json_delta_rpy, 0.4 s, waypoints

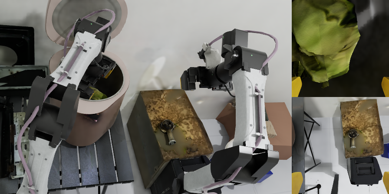R 272 -282 299, 45 -2 -89, -2 -100 1, 94. L 363 20 184, 7 -22 -97, 75 -63 20, 93. Camera -238 190 895, 57 -35 -74, -22 -94 27

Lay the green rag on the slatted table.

{"right": {"position": {"x": 0.1, "y": 0.0, "z": 0.2}, "rotation": {"roll": 0.0, "pitch": -0.1, "yaw": 0.0}}, "left": {"position": {"x": -3.0, "y": -2.0, "z": -42.5}, "rotation": {"roll": 3.1, "pitch": 7.0, "yaw": 3.8}, "grip": 1.00}}
